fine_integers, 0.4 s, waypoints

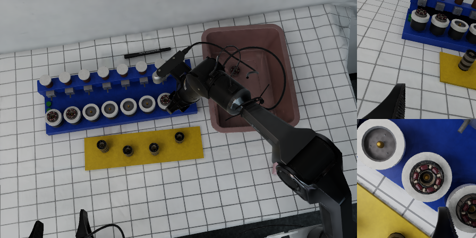R 424 -42 87, 20 16 -97, 55 -84 -2, 39. L 172 288 144, 93 -8 -37, 0 -98 21, 100. Camera 99 40 953, 29 -6 -95, -21 -98 0
42399,-4164,8727,-29015,-8581,-3696,3928,17185,28793,14429,24621,1774,16524,9975

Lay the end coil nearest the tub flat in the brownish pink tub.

42814,-4488,7862,-29203,-8360,-3866,4008,17188,28787,14441,24615,1775,16526,9980
